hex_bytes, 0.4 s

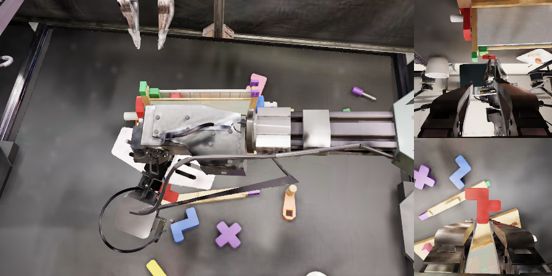R -66 574 212, -6 99 14, -94 -10 32, 16. L -98 462 391, 0 64 -77, 100 -3 -2, 27. Camera 699, -1 90 43, 100 1 0

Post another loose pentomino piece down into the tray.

5D575369A77B4A96FEFFF8008008008008008009DA
